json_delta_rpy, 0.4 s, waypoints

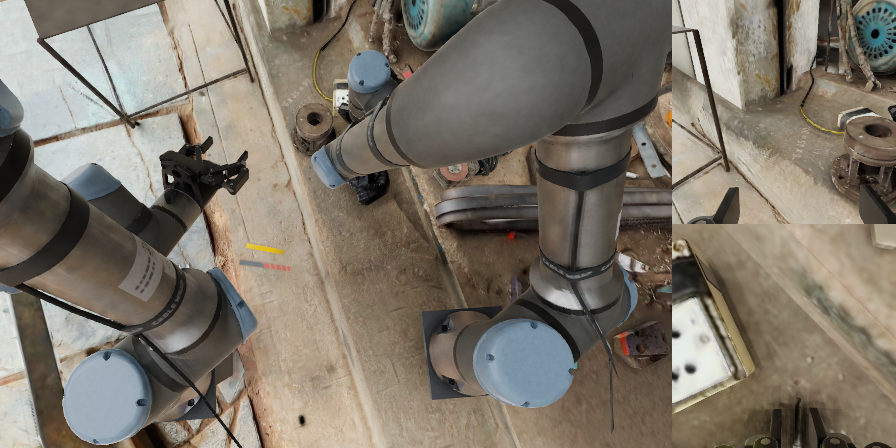R 552 -142 17, 15 -9 -98, -49 -87 1, 22. L 450 174 158, 83 -42 -37, -45 -89 0, 81. Camera 78 -3 909, 24 -5 -97, -7 -100 4

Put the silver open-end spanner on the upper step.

{"right": {"position": {"x": -5.2, "y": -11.8, "z": 88.9}, "rotation": {"roll": 0.0, "pitch": 0.7, "yaw": 1.9}, "grip": 0.24}, "left": {"position": {"x": -0.2, "y": -0.1, "z": 0.1}}}
